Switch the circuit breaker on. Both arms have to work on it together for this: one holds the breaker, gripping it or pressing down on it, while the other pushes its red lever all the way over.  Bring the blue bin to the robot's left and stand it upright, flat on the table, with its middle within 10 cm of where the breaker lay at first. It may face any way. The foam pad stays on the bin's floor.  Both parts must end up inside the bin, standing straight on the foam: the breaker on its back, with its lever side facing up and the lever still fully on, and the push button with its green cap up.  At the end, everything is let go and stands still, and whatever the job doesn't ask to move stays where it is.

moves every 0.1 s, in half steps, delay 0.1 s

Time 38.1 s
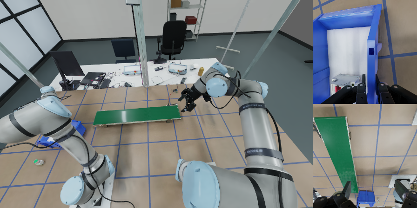C550 R539655366450587495509499400088 L306722376496595470511531595035

L501476507502500499509
L502444519
L502416529
L500398523503502500513
L497392515503502500513
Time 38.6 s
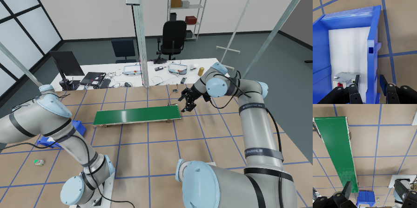C550 R539655366450587495509499400088 L306715377497595470511531595044

L487410480506506498513
L478430446509510495513
L461454394514516495506
L450474354517520492500
L440486321521524491500
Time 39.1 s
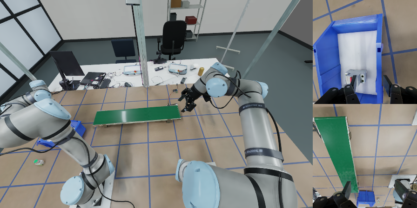C550 R539655366450587495509499400088 L303705370497596474516526595057

L434492301524526492500
L431496287524526492500
L431496283525528493500
L431498280525528493500
L431498280526528495500
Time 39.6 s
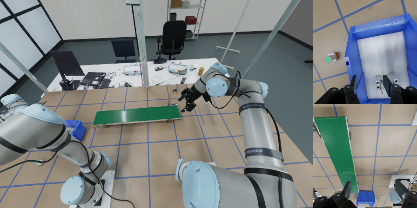C550 R539655366450587495509499400088 L292704339499599486530514594057

L435504295525526496500
L439510310522524496500
L452534347519520498500
L463558380514516499500
L476574420510512500500
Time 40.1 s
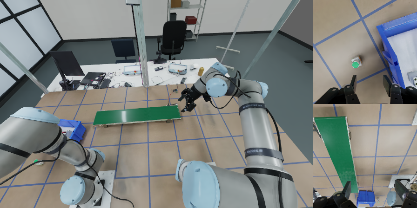C550 R539655366450587495509499400088 L283707311501600497542502591057

L485586451507508499500
L492576473
L496564485
L498542494
L499526496
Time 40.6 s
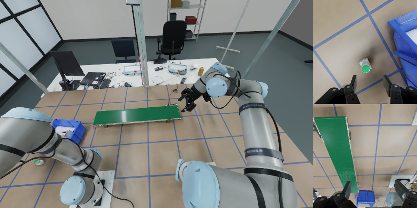C550 R539655366450587495509499400088 L281718305501600500545500589057

L499514498
L500506500
hold
hold
hold
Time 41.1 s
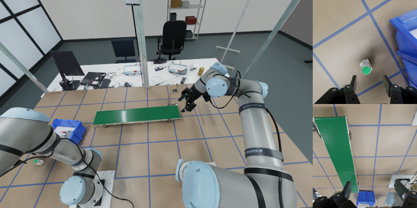C550 R539655366450587495509499400088 L281720305501600500545499589057

hold
L499508498
L498518497498498501500
L497538492
L497556490
L497564490500498503500
L498568491
L498566494
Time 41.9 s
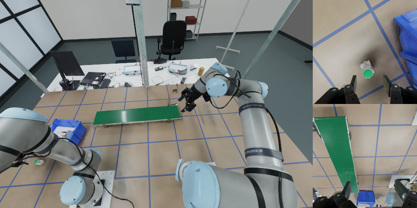C550 R539655366450587495509499400088 L281726304500600500544500590057

L499566496
L499556498
L500546500
L500532500
L500520500
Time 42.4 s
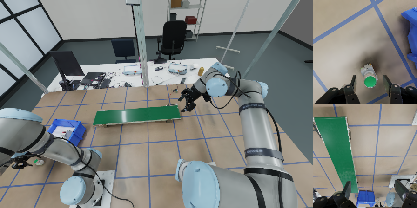C550 R539655366450587495509499400088 L281735304500600500544500590057

L500510500500500500460
L500506500500500500460
L500502500500500500460
hold
L500500500500500500460
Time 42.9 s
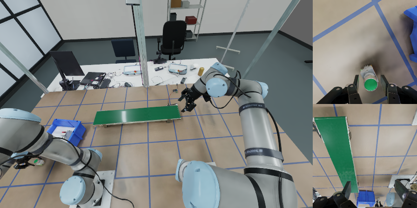C550 R539655366450587495509499400088 L281736304500600500544500590032

L500498500500500500468
L500488500500500500473
L500478500500500500473
L500450500500500500473
L498420501
